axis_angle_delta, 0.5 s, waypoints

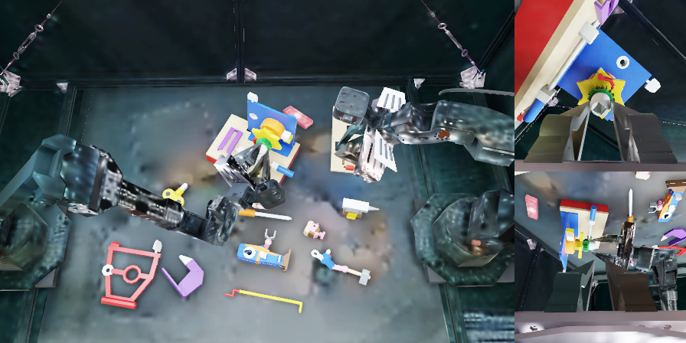R 101 -184 231, 22 59 -78, -95 32 -2, 13. L 170 -43 103, 87 -49 -2, 32 54 78, 23. Camera -313 -21 961, 45 -1 -89, -1 -100 1

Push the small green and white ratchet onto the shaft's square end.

right position: 0.0 0.0 0.0; rotation: 0.45 0.62 -0.64 0.1; gripper: 1.2
left position: 0.0 0.0 -0.1; rotation: -0.17 0.95 0.26 0.7; gripper: 3.8
